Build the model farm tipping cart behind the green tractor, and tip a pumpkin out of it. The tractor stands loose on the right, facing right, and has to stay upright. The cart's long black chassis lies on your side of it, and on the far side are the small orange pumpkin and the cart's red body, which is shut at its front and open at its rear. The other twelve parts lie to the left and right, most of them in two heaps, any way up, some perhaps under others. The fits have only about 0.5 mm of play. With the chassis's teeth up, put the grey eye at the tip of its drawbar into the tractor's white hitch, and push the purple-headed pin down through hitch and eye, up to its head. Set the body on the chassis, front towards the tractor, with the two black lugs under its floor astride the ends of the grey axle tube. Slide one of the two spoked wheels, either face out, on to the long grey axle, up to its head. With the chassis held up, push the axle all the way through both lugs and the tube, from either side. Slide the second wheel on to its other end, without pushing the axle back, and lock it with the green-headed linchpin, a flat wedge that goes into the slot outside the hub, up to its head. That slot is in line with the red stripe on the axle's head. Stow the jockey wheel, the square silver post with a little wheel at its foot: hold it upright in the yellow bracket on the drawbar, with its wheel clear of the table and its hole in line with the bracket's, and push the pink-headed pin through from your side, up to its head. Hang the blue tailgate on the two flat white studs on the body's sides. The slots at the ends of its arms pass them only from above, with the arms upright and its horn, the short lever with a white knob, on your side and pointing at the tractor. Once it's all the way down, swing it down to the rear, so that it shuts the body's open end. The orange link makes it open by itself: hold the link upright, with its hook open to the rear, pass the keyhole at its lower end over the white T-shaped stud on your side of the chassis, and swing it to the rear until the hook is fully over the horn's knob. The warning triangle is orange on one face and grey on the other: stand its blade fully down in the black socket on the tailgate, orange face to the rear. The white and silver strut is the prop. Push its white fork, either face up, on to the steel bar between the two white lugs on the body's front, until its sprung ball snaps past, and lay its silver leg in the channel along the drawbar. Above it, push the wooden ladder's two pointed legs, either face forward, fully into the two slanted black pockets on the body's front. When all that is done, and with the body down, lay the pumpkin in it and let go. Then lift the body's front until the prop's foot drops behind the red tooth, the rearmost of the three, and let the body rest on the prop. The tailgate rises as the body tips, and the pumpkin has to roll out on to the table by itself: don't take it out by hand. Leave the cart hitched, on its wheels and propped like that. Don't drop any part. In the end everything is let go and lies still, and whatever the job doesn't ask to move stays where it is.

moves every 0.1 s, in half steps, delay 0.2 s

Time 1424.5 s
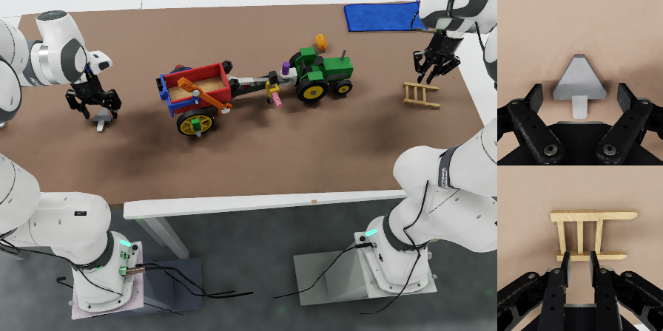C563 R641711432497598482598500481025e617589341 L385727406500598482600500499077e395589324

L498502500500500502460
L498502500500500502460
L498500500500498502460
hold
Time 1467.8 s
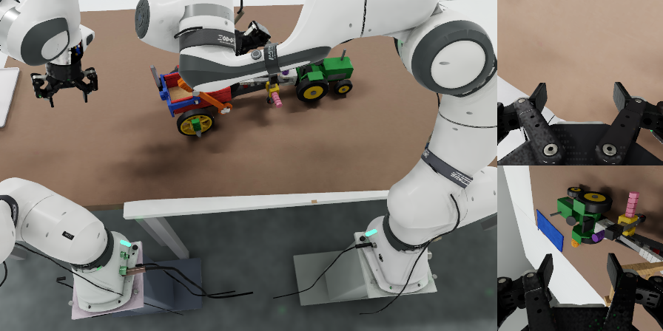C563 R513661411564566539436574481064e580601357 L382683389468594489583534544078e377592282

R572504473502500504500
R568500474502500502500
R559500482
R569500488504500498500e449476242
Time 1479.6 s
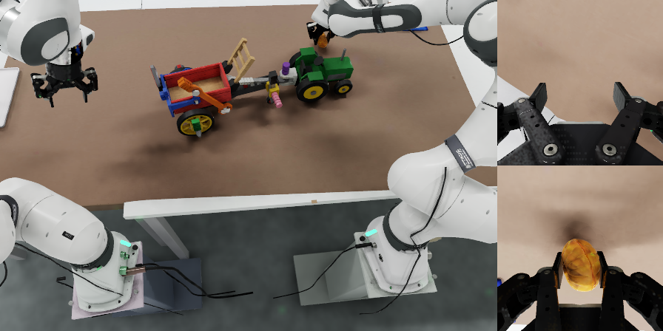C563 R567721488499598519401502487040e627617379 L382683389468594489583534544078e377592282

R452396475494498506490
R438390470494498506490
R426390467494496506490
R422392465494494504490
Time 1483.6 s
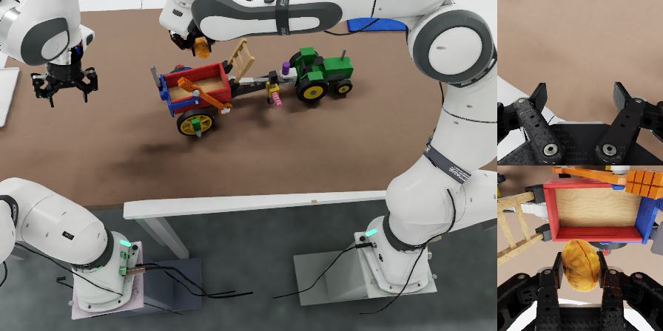C563 R470669421497598520404503472040e585605365 L382683389468594489583534544078e377592282

R490594495496498506490
R492602497496498506490
R490600497494496506490
R490594497494496506490
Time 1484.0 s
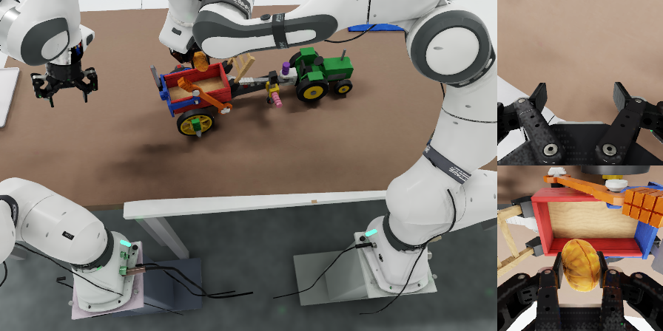C563 R469678419497598521404503472040e584605366 L382683389468594489583534544078e377592282

R490570497494496506490
R488562495494498506490
R488556495494498506490
R488552495494498506490
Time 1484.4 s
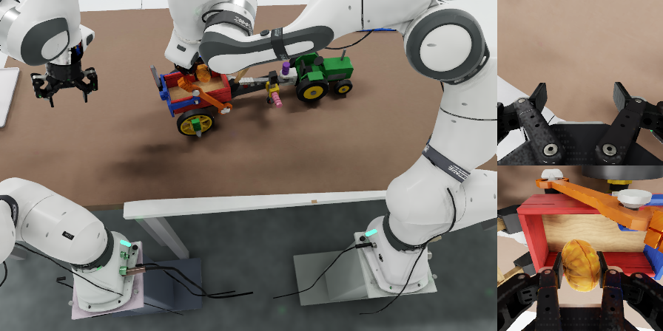C563 R469689419497598520404503471040e584607368 L382683389468594489583534544078e377592282

R488550493494498506490
R486548493494498506490
R486544493494498506490
R486538493494496506490
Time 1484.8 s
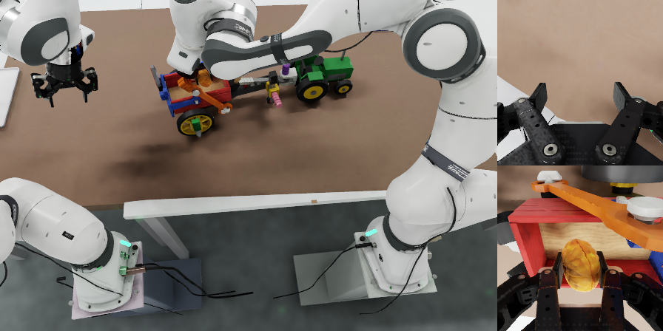C563 R469694419497598520404503472040e584608369 L382683389468594489583534544078e377592282

R486536493494496506490
R488536493494498506490
R488534493494498506490
R488532493494498506490
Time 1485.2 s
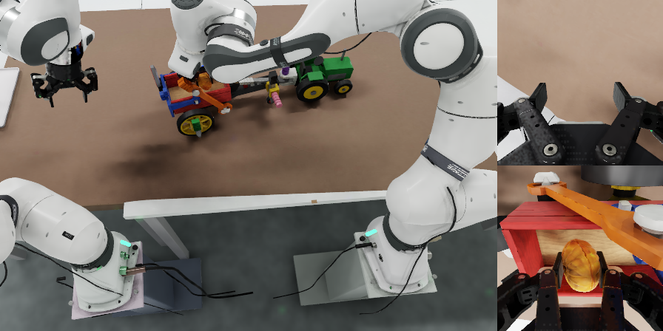C563 R469697419497598520404503472040e584609370 L382683389468594489583534544078e377592282

R486530493494498506490
R486526493494498506490
R486524493494496506490
R486522493496496506490
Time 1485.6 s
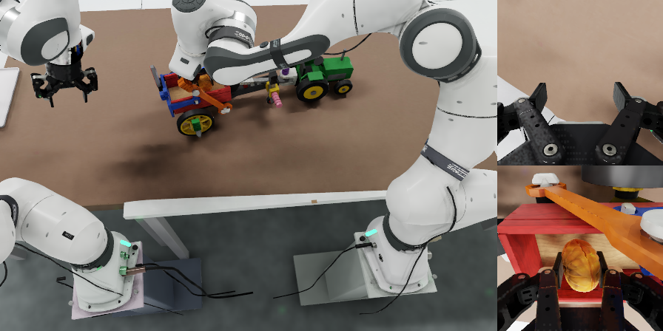C563 R469698419497598520404503472040e584610371 L382683389468594489583534544078e377592282

R486520493496496506490e499510510
R490520493494498504490
R494514496
R496506498
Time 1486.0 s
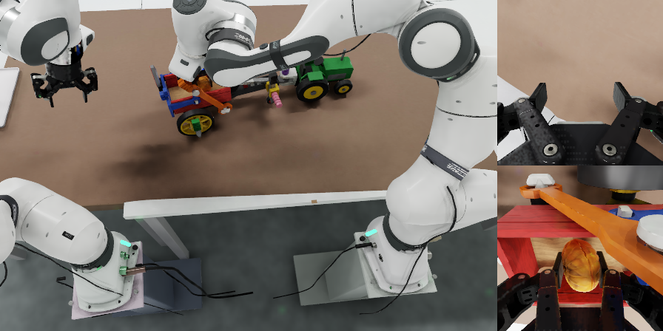C563 R468700418496598520404502471040e584610371 L382683389468594489583534544078e377592282

hold
R498494502
R500492502
R500492502
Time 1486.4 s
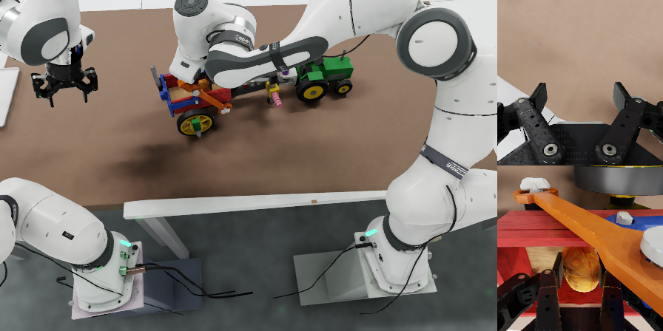C563 R468702418495598518404500471040e584611372 L382683389468594489583534544078e377592282

R500492502
R500494500
R500496498
hold
R502498496
R504500498
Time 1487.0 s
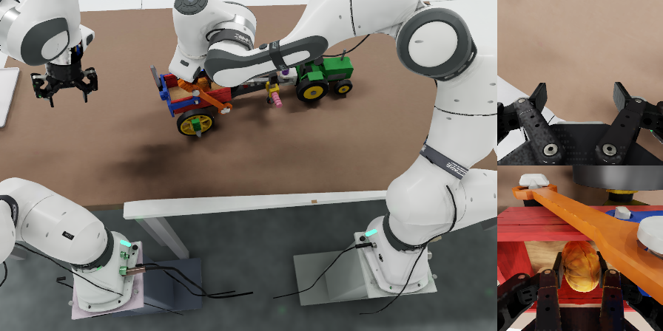C563 R467701418494598518404500471040e584611372 L382683389468594489583534544078e377592282

R504500498
R504500500
R504500500
R504500500
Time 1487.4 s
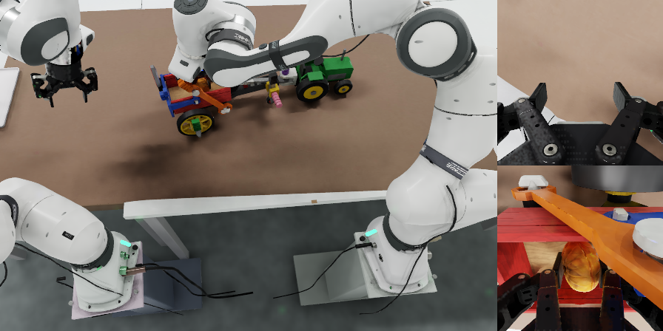C563 R467701418494598518404500470040e584611372 L382683389468594489583534544078e377592282

hold
hold
hold
R502498500502500500514
R502498500502500500514
